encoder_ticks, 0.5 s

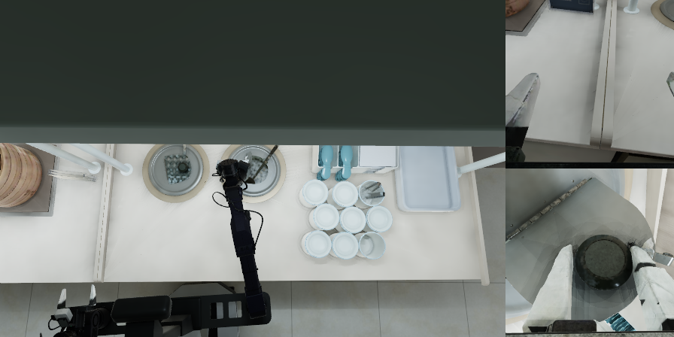R joints 8 135 -119 29 -27 -63, 573 -333 246, 59 -36 -72, 64 -34 69, 44. L joints 1 2 -3 3 1 -1, 130 335 316, 99 3 -16, 3 -100 1, 101. Camera 272 -335 1618, 20 -2 -98, -8 -100 0
2143,3583,690,2379,1743,1332,44,2062,2066,2009,2081,2061,2033,101

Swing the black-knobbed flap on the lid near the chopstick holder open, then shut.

2236,3700,510,2455,1536,1205,38,2062,2066,2009,2081,2061,2033,101
